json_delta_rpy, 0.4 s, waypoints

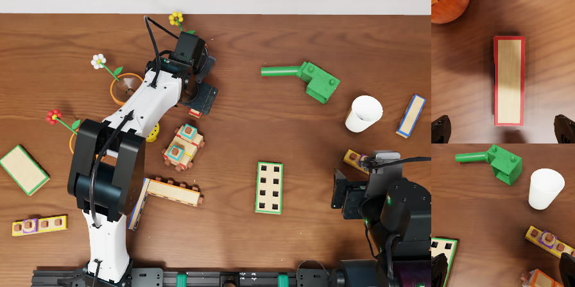R 209 -246 217, 80 2 -60, 2 -100 1, 82. L 453 87 71, 30 -14 -94, -42 -91 0, 74. Camera 24 31 901, 34 0 -94, 0 -100 0

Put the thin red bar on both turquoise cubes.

{"right": {"position": {"x": -1.2, "y": -1.1, "z": 6.7}, "rotation": {"roll": 0.5, "pitch": -1.5, "yaw": -0.5}, "grip": 0.92}, "left": {"position": {"x": 8.0, "y": -10.7, "z": -25.5}, "rotation": {"roll": 0.0, "pitch": 0.0, "yaw": -0.5}, "grip": 0.83}}
